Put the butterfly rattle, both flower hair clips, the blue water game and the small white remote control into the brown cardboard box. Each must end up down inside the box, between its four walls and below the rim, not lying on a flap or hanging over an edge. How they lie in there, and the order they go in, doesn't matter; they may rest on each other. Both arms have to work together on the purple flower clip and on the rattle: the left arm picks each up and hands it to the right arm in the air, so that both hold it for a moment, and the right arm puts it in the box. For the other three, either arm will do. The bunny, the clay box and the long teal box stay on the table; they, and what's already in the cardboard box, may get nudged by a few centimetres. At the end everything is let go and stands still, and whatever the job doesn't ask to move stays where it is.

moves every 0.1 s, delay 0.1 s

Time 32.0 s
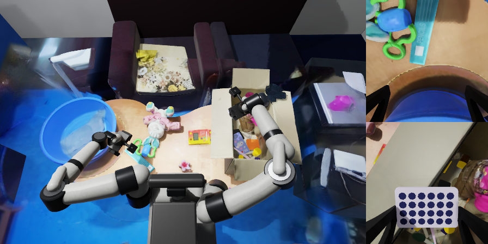C563 R566727382485594531587498550068e574657287 L412768350500600501452501412089e394673273

R535513493499505500490e511509493
R532520491498505500490e512510496
R529527490497504500490
R525526490497503499490
R521529490497502499490
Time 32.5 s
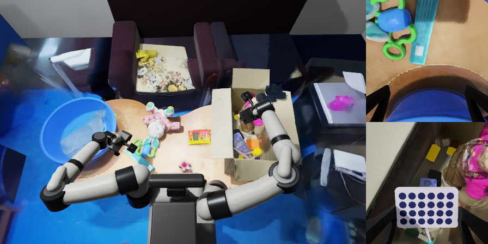C563 R580734379487594530590498544068e578661286 L412768350500600501452501412089e394673273

R517534490497502499490
R515534491496502499490
R511536490496501499490
R509537491497500498490
R507536491496500498490
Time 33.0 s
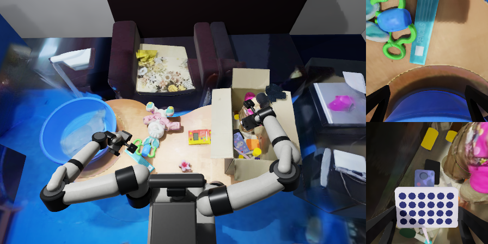C563 R586749376488596527591500542068e581664288 L412768350500600501452501412089e394673273

R506537490496500499490
R504538492497499499490
R503537491497499499490
R503537491497499499490
R503537492497500498490
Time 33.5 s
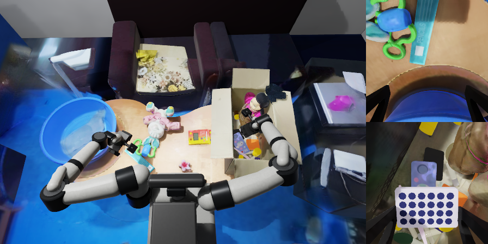C563 R588766373489597522590500543068e582669294 L412768350500600501452501412089e394673273

R503536492497500498490
R501538491497499499490e507516512
R501538492e507517512
R502536491498499499490
R502532490
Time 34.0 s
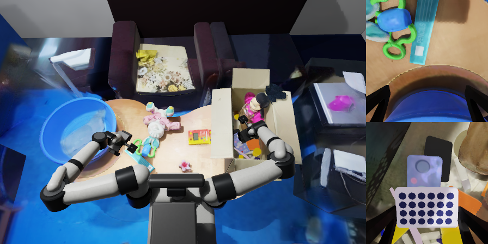C563 R588783370490598519590501544068e584675300 L412768350500600501452501412089e394673273

R502526494
R500522495499498499490
R501518495
R502515496
R503513496
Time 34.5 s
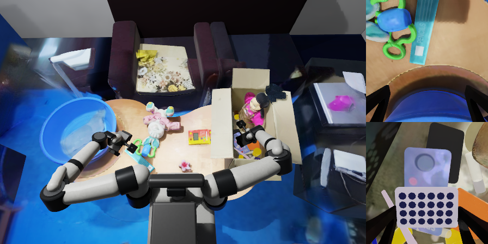C563 R588793369490598518589501545068e585679304 L412768350500600501452501412089e394673273

R502511496
R502509497
R502508497
R502508498
R502508498
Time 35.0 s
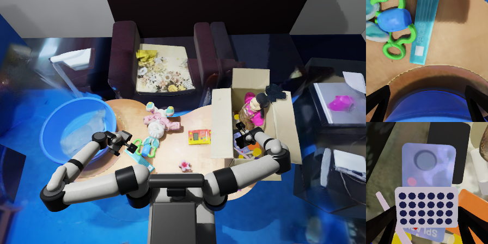C563 R588797368490598518589501545068e585681306 L412768350500600501452501412089e394673273

R501507498
R502504498
R502502499
R502501499
R502501499
R502501499
R501501499
R502501499
R502501499
R502501499
R502501499
R502501499
R501501499
hold
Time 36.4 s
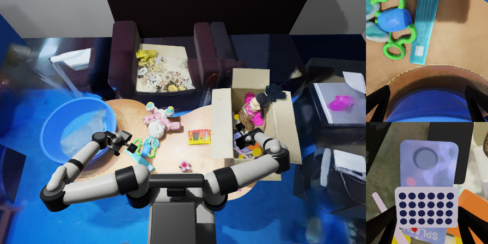C563 R588799368491598518589500545068e585682306 L412768350500600501452501412089e394673273

hold
hold
R500501499499499499520
R500501499499499499520
R500500499499500500518
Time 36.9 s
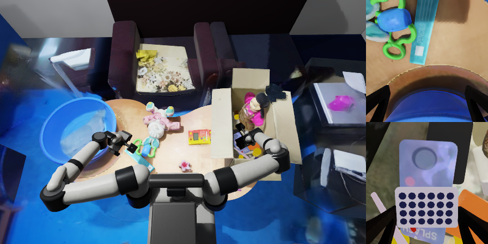C563 R588799368491598518589500546076e585682307 L412768350500600501452501412089e394673273

hold
hold
hold
hold
R502486498
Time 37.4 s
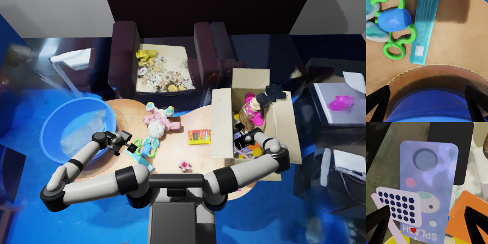C563 R588799368491598518589500546086e585682306 L412768350500600501452501412089e394673273

R502472497
R501453498
R501443498
R500438497502499501500
R500437498502498501500
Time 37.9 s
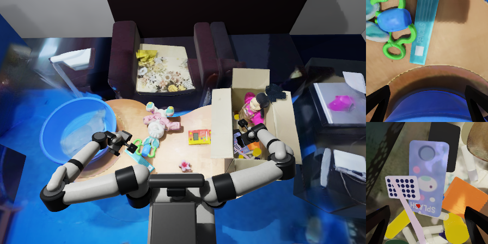C563 R588781366491598516589501546086e584674297 L412768350500600501452501412089e394673273

R497438497501498501500
R495439498502497501500
R492439498502496501500
R492438499502496501500
R483441499503494501500e498494474
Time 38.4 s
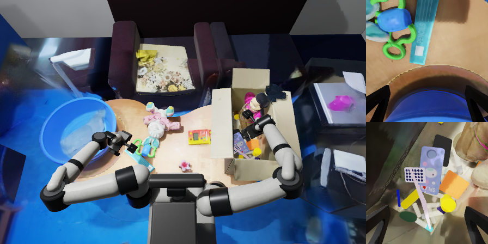C563 R587752364488598516587502550086e582665282 L412768350500600501452501412089e394673273

R475443500503491500500e498496477
R468460499502489499500
R468476498502490498500
R468486497500490498500
R465491498500489497500
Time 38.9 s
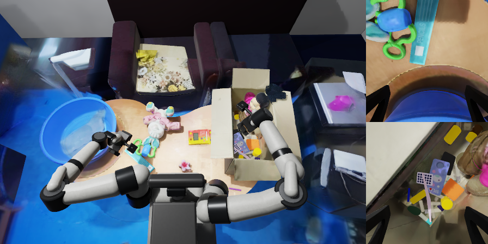C563 R574731364487597518579499562086e580662273 L412768350500600501452501412089e394673273

R463494499501487496500
R464497499500488497500
R465499501501488497500
R463503501501488496500
R463505499500488496500
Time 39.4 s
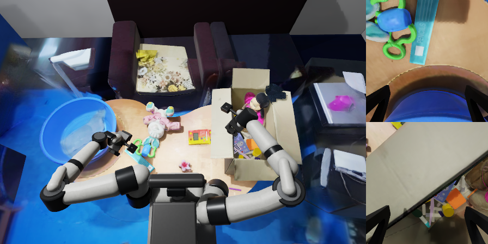C563 R559730363490598516566495575086e578660275 L412768350500600501452501412089e394673273

R463506499500488497500
R463509499500488497500
R463510498499488497500
R464512497499487497500
R464514496499487497500
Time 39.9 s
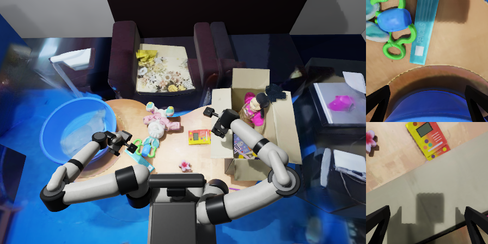C563 R543733362493599515550491586086e575657282 L412768350500600501452501412089e394673273

R465514495498488498500
R466517495498487498500e496501525
R466520494499487498500e496502526
R470521492498488497500
R473522491498488497500
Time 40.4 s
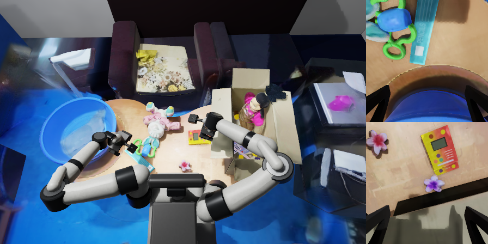C563 R527740361495599512531490595086e572656293 L412768350500600501452501412089e394673273

R473526490497488498500
R474526489497488499500
R478528488497489498500
R481531487497489498500
R483531487497490499500
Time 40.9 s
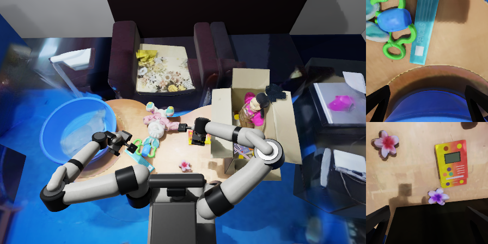C563 R516752357498600508513493599086e568658304 L412768350500600501452501412089e394673273

R484531486497490499500
R483532486498489499500
R483531486498489499500
R484532485497490499500e493519527
R484532485497490500500e493522528
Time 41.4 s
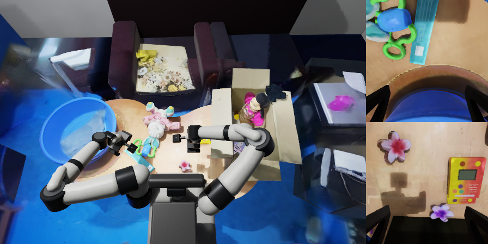C563 R510767352499600504497496600086e564663317 L412768350500600501452501412089e394673273

R486531485497491500500
R487531486498491500500
R487533486499490500500
R487531487499491500500
R487529486499492500500
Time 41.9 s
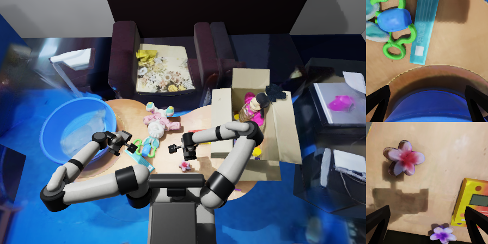C563 R504782345500600501482499598086e559673328 L412768350500600501452501412089e394673273

R488527489499492501500
R490525489499493501500
R491520491499494501500
R493511495500496501500
R495509495500497500500
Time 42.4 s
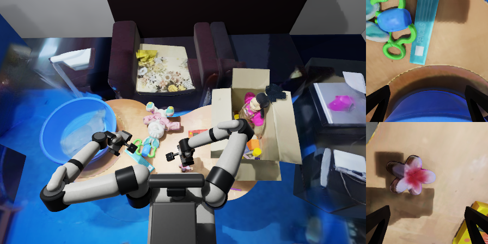C563 R499793341500600500472500596086e554682335 L412768350500600501452501412089e394673273

R495510496500497500500
R495511495500497500500e498513505
R497509496500497501500e500511504
R497507497
R497506498500498500500
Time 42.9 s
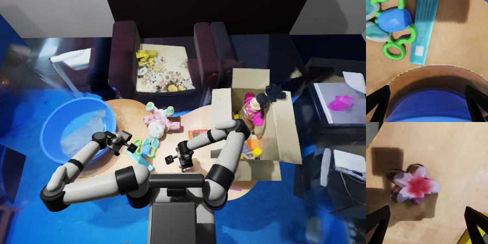C563 R498797339500600500468500595086e553687337 L412768350500600501452501412089e394673273

R497506497
R497506496500497500500
R498505497
R499503499
R499502499
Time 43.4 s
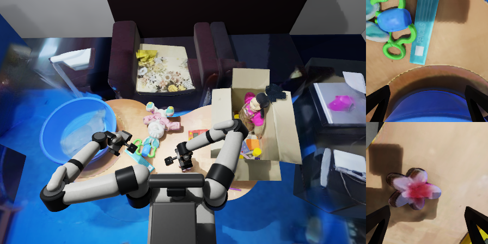C563 R497800338500600500465500594086e552689339 L412768350500600501452501412089e394673273

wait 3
R501512495
R503524491499500500500
R503528491
R499525495
R496518499
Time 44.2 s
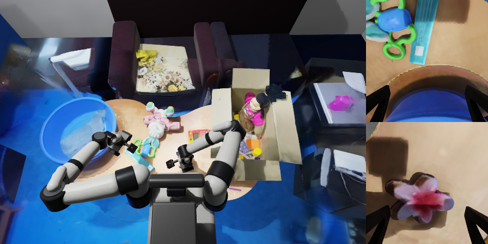C563 R499808336501600499466501594086e551696340 L412768350500600501452501412089e394673273

R498515498
R498510497e503513500
R498506499e504510500
R500503498499501500460
R500500501499501500460
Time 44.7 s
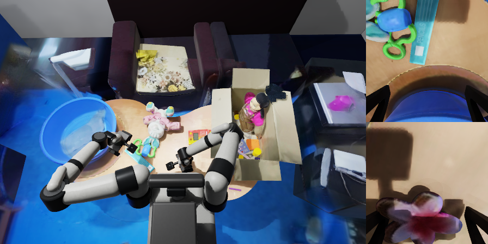C563 R498814335500600499464501593080e551702341 L412768350500600501452501412089e394673273

R501499502500501500460
R501499502500501500460
R501499502500501500460
R501499501500501500460
R501487501
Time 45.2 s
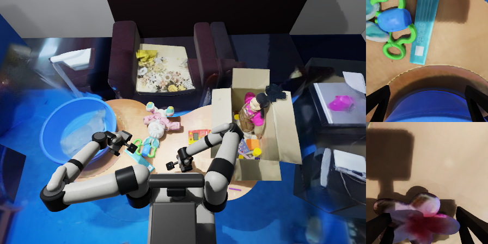C563 R498814335500600498465502594066e551701341 L412768350500600501452501412089e394673273

R501476501
R500462502
R501455503
R502457503
R502462503
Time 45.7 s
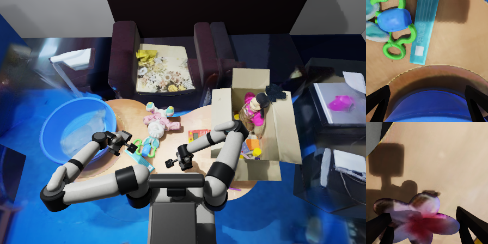C563 R498801336500600499465501594066e553691339 L412768350500600501452501412089e394673273

R502478501
R502491500
R502499498
R502499498
R501499499
R501499499
R501499498
R501499498e504503500
R501499498
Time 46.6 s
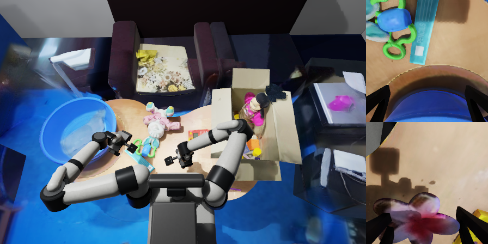C563 R498793337500600500465500594066e555684336 L412768350500600501452501412089e394673273

hold
hold
hold
hold
hold
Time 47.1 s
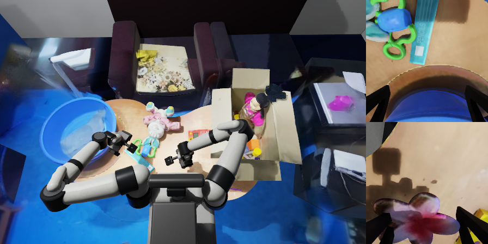C563 R498793336500600499466501594066e556684335 L412768350500600501452501412089e394673274

hold
R502486504499500500490 L510504502499500498500
R504472509498501501490 L519507504498500496500
R503467515499501502490 L523508504498500495500
R505467516500501502490 L526509503498499494500
R508467511499502502490 L530510504498499493500
R508464512499502502490 L535511505498500492500
